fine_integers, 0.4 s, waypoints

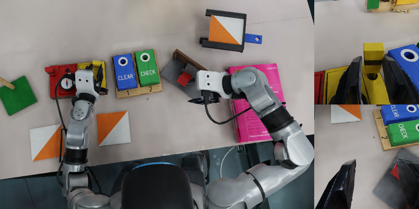R 286 -114 142, 11 75 -65, 99 -12 3, 47. L 412 151 74, 94 -23 -27, -24 -97 2, 22. Camera 81 0 921, 22 -2 -97, -10 -100 0
28630,-11365,14234,-18271,-16398,-8615,4661,41222,15100,7427,23652,-2670,17988,2189

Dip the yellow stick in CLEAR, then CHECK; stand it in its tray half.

28621,-11357,14203,-18221,-16400,-8660,4780,41115,14990,5999,23774,-2632,17922,772
